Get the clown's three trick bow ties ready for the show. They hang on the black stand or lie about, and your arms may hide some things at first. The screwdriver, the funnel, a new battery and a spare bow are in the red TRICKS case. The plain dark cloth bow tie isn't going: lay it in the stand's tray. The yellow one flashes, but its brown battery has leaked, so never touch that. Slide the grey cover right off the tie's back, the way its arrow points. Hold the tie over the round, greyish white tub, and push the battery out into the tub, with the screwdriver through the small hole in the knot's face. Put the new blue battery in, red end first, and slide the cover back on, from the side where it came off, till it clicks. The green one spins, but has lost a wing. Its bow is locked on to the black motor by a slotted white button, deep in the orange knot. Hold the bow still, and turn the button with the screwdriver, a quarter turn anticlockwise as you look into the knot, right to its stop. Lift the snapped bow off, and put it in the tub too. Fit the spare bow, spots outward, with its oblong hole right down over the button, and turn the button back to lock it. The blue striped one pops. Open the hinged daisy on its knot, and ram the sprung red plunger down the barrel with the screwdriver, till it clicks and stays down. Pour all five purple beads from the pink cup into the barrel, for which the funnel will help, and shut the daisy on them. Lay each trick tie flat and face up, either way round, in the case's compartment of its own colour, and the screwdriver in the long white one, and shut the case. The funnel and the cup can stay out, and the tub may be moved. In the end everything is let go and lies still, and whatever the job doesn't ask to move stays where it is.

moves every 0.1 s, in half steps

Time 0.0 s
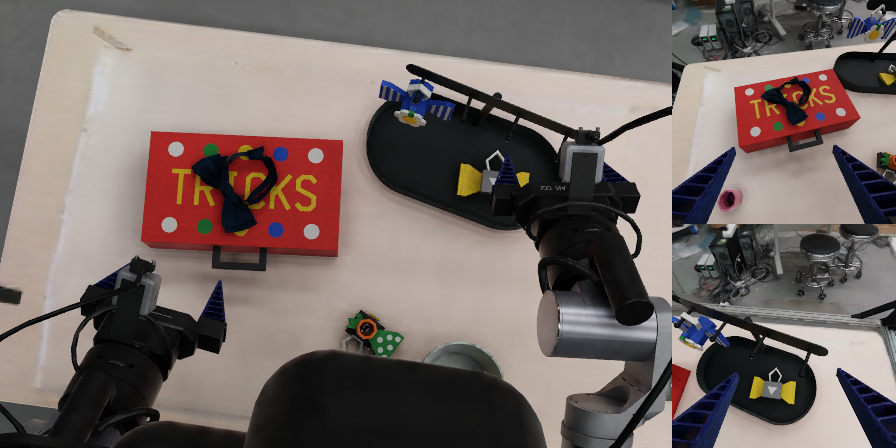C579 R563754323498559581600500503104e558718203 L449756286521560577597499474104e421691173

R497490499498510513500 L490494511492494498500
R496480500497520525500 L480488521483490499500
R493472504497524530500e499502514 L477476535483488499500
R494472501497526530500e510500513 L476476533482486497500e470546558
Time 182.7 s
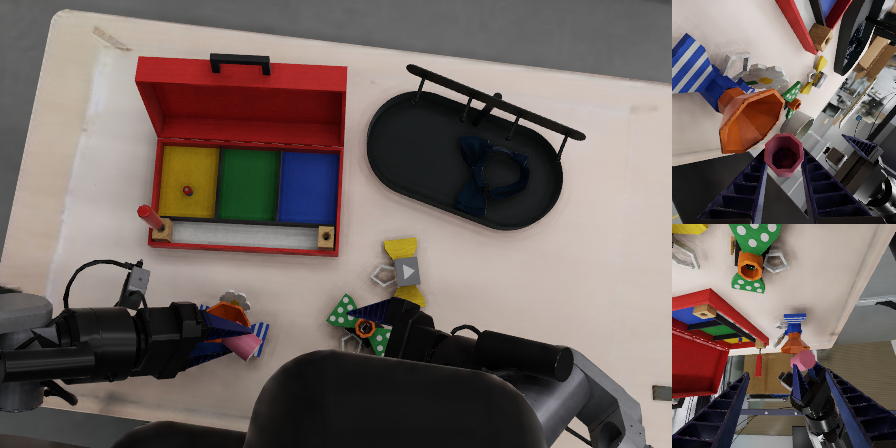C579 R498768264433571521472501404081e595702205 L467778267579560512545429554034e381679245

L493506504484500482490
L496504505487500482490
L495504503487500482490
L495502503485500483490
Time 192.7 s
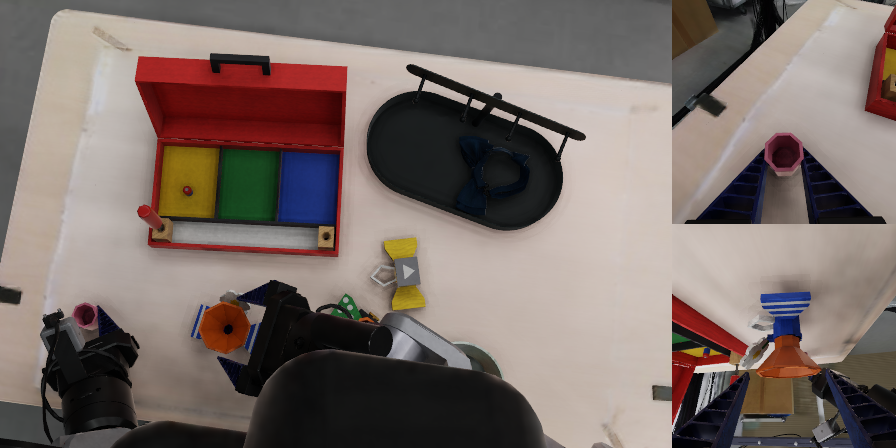C579 R461785270439577518472500404081e562717221 L408800277468558575592500539034e394702220

R492512502
R491512501
R493506500
R497502499
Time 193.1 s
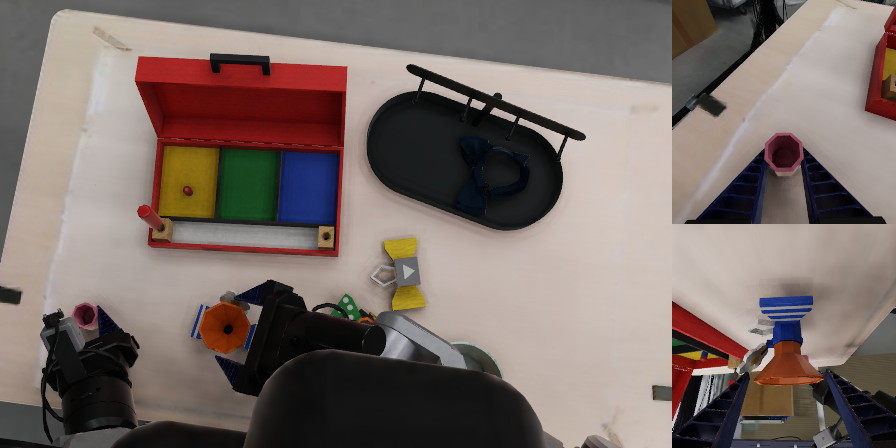C579 R460787270439577518472500404081e561717222 L408800277468558575592500539034e394702220

R497500499
R497498499498500501460
R497498499498500501460
R498498501500500500460
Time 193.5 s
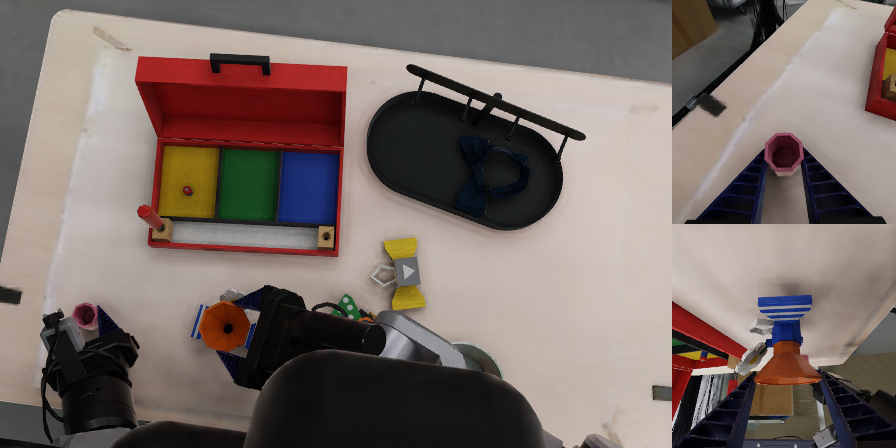C579 R460786270439577518472500404066e561717223 L408800277468558575592500539034e394702220

R500500500500500500460
R499500498500500500460
R499500498500500500460
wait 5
R500490500 L500500500500500500518
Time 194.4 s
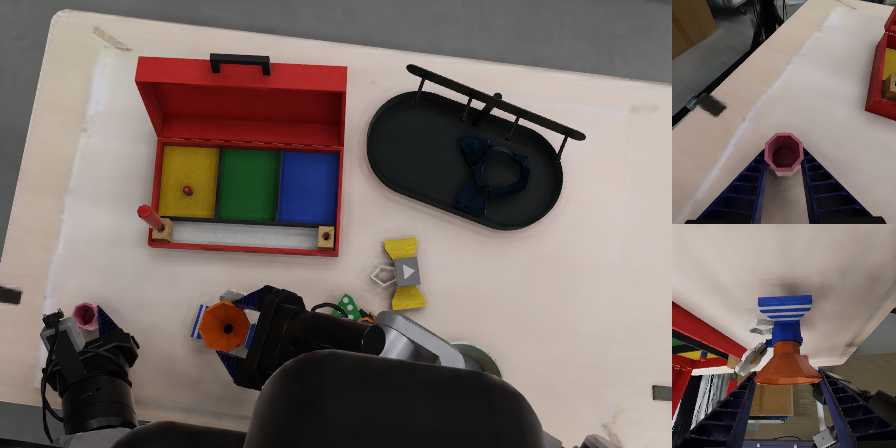C579 R460786270439577518472500404066e561717222 L408800277468558575592500539034e394702219

R500480500 L500500500500500500518
R499468503 L506472487500500500515
R501464502 L512444474
R515462502498502497490 L509460476
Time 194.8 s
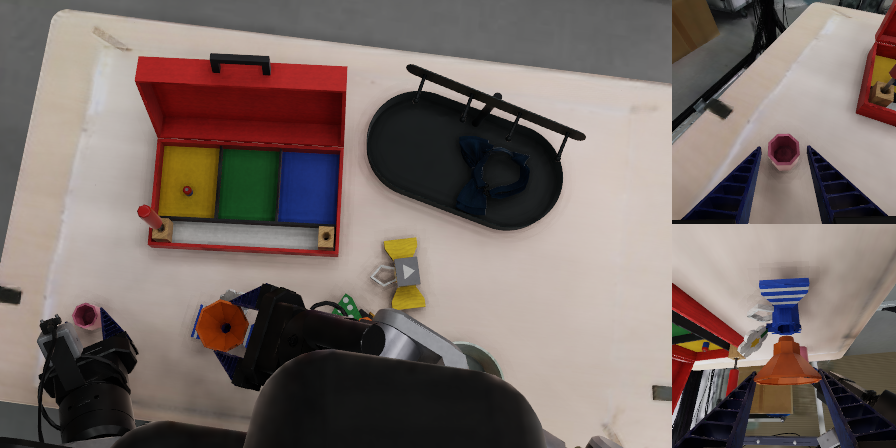C579 R461780270440578517472500404066e562717222 L409793274468558575592500539050e392699218

R532466502496504493490 L505488490
R550478505495504489490e533492508
R566488504493506485490e537490510
R571492506493506485490
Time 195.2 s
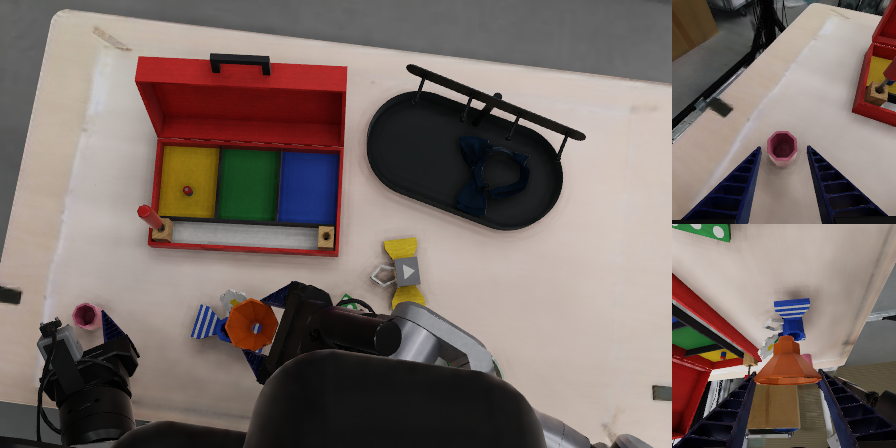C579 R472777270448584516468498405066e568715223 L410793274468558575592500539050e391698218

R540492504496502493490
R541490505496502490490
R559486504493504485490
R571486506492506484490
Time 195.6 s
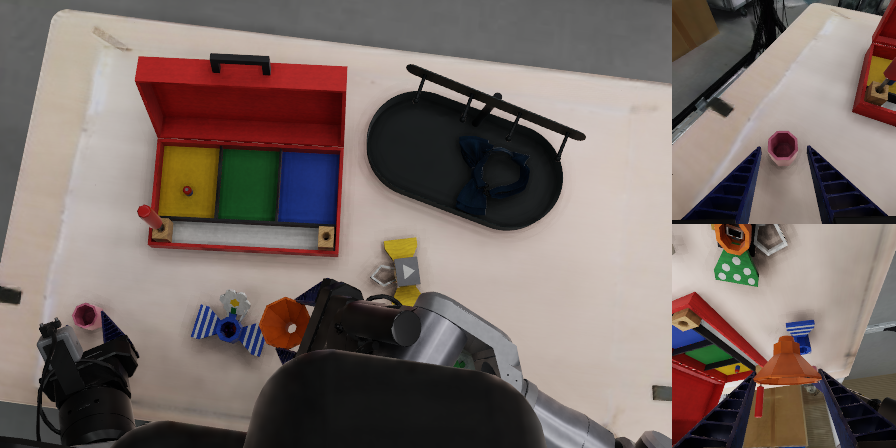C579 R483776270456589513466497406066e573714224 L410793274468558575592500539050e391698218

R543488504496504493490e512496493
R543488504498504492490e511498491
R558488500493506488490
R570486504492506484490
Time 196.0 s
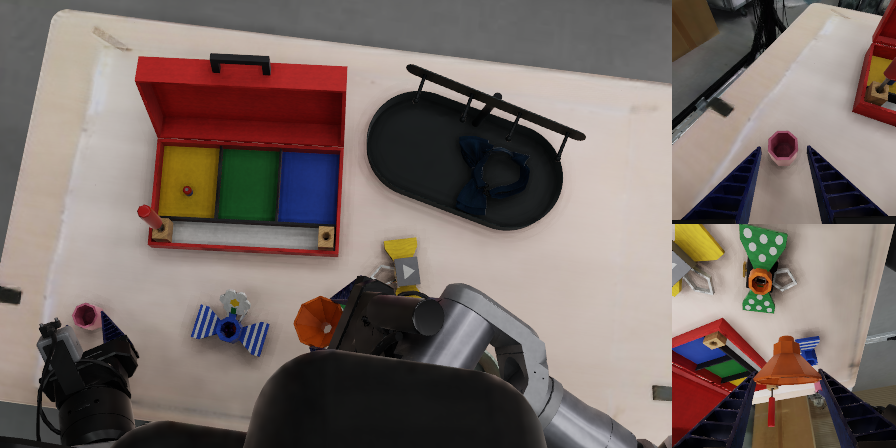C579 R495774271464593511462496408066e577712224 L410793274468558575592500539050e391698218

R541490505496504490490
R541492505495504491490
R560494503493504488490
R575494508494506483490e519490500
